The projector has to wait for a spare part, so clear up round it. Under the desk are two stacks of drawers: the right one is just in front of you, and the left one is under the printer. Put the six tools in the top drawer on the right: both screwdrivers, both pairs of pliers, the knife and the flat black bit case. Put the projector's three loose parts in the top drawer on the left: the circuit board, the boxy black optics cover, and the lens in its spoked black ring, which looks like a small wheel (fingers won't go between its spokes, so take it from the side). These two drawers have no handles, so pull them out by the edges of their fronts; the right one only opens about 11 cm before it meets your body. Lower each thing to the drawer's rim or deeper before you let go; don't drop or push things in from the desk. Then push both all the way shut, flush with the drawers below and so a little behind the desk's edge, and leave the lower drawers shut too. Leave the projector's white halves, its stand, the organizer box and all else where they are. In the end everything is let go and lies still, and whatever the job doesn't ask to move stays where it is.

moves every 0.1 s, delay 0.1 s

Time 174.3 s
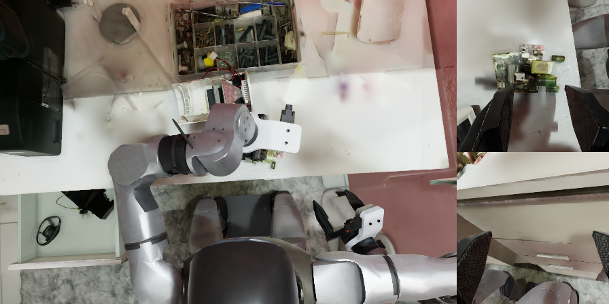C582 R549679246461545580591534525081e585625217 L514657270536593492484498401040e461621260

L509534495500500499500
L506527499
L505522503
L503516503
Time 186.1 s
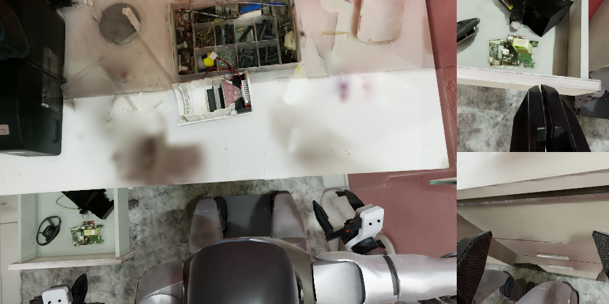C582 R549679246461545580591534525081e585625217 L408694198483573566598507518000e458647168

L511535494503501507500
L507538502502501506500
L505529504501502504500
L504515516503503502500
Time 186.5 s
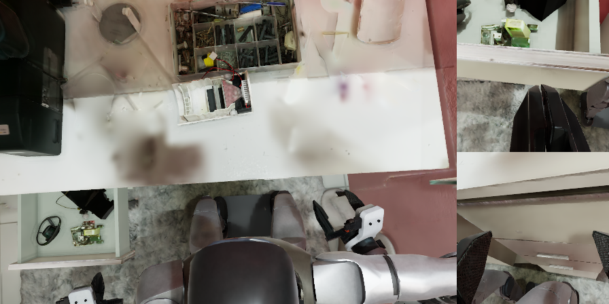C582 R549679246461545580591534525081e585625217 L409705198478569569597512519000e460653171

L501505530505504501500
L500501528504504501500
L501501531504504500500
L501499542507506501500
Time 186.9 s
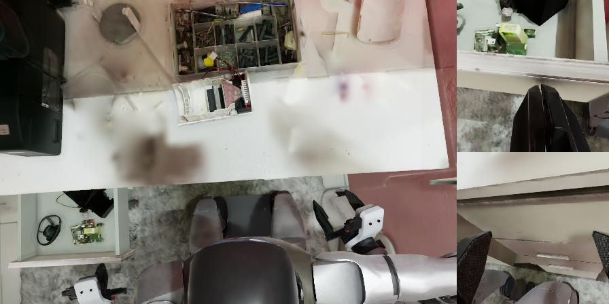C582 R549679246461545580591534525081e585625217 L409706204477567571597512520000e460656174

L501499542508507501500
L501498544508507501500
L501498545508507501500
L501498541507506501500
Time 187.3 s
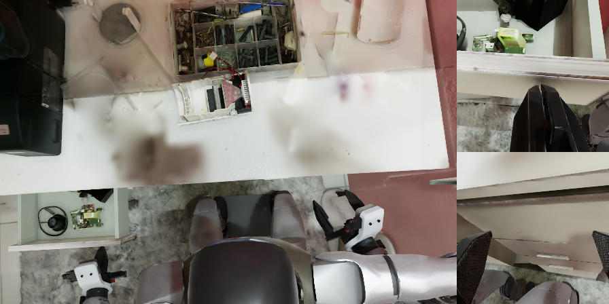C582 R549679246461545580591534525081e585625217 L408707216479560577598510518000e459659177

L501497544507507502500
L501497546507507502500
L501497541507506502500
L501496543507506502500
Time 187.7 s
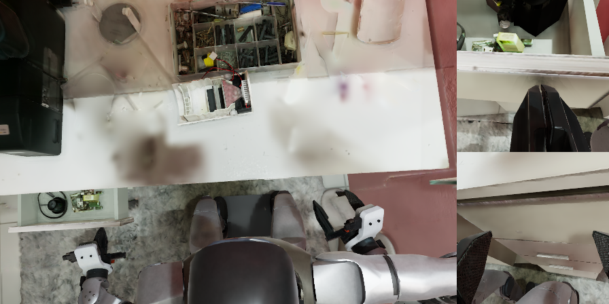C582 R549679246461545580591534525081e585625217 L408707229482554582598510516000e457663181

L501497545508506502500
L501497541507506502500
L502497539506506502500
L503496535505506502500
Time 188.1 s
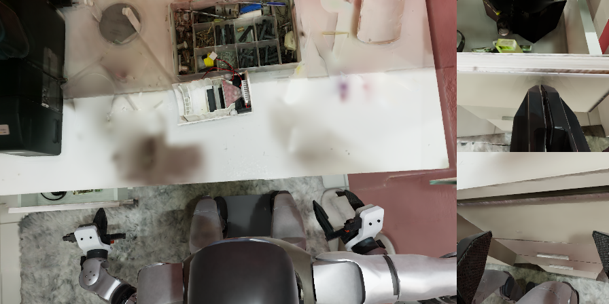C582 R549679246461545580591534525081e585625217 L407707240484547586599509514000e454666187

L503497533505505502500
L503496527504505502500
L503496523504505502500
L504496522503505502500
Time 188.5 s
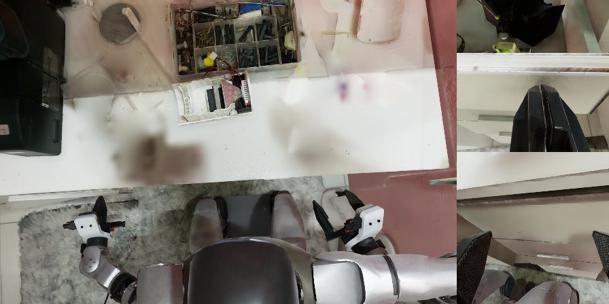C582 R549679246461545580591534525081e585625217 L406707247484544588599509513000e452667191

L504496522503505502500
L504495522503506502500
L504495519503505502500
L505495518503505502500
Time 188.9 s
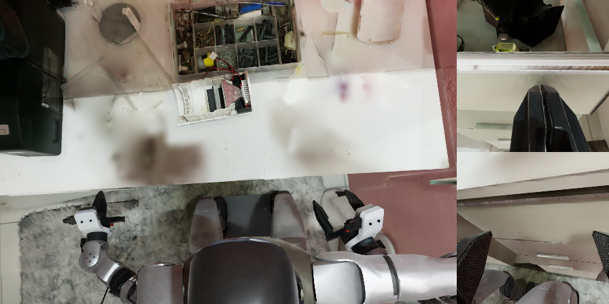C582 R549679246461545580591534525081e585625217 L406707250485543589599508513000e451668193

L505495518503505502500
L505495520503505502500
L505494518503505502500
L505494515502505502500
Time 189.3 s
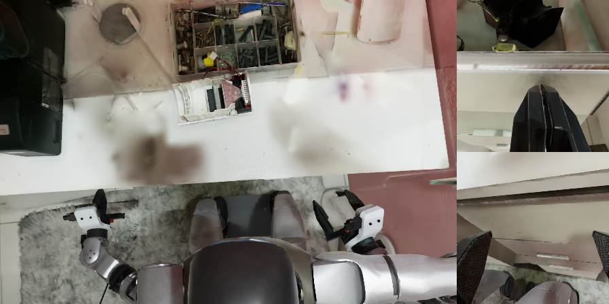C582 R549679246461545580591534525081e585625217 L406707252485541590599508513000e450668194

L505494514502505502500
L505494513502505502500
L505494513502505502500
L505494513502505502500
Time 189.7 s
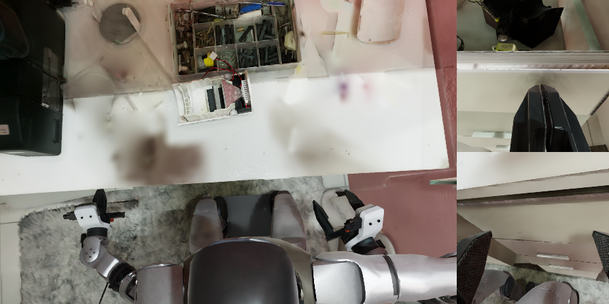C582 R549679246461545580591534525081e585625217 L406708252486542590599508512000e450668195

L504494512502504502500
L503494511502503502500
L503494511502503502500
L503494511502503502500
L503494511503503502500
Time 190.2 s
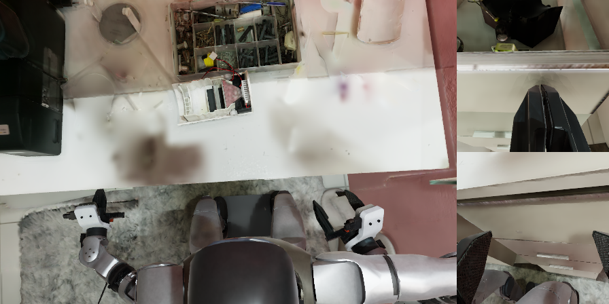C582 R549679246461545580591534525081e585625217 L406708252486542590599509511000e450668195

L503494511503503502500
L503494511503503501500
L503494511503503501500
L503494511503503501500
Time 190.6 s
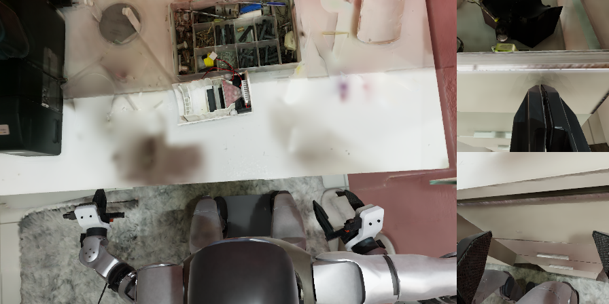C582 R549679246461545580591534525081e585625217 L406708252486542590599509511000e450668195

L503494511503502501500
L503494511503502501500
L504487498503502501536
L505481484503503501536
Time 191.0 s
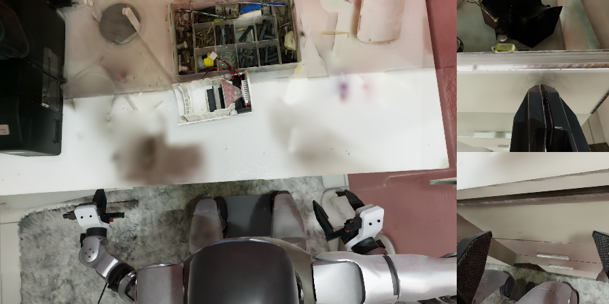C582 R549679246461545580591534525081e585625217 L406707252487542590599510510011e450668193

L505478476503502501524
L500485480502500500505
L501476475502500500540
L501466465501500500540
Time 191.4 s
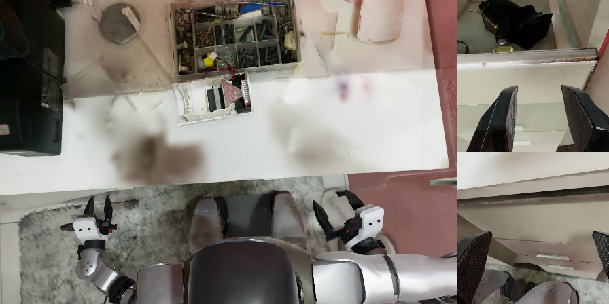C582 R549679246461545580591534525081e585625217 L408701244489540591599510507049e453665187

L500471473502499500532
L499483491503499500513
L499494499
L499497498
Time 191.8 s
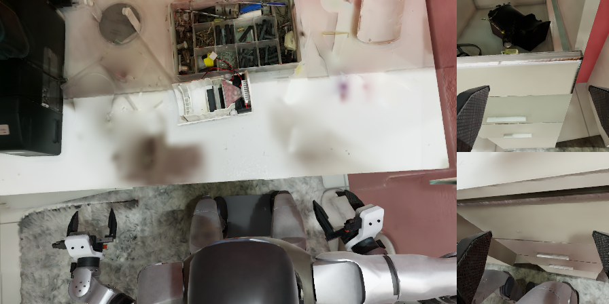C582 R549679246461545580591534525081e585625217 L408694238489539591599511508081e455663182

L499498498
L499498497
L499499497
L499499498
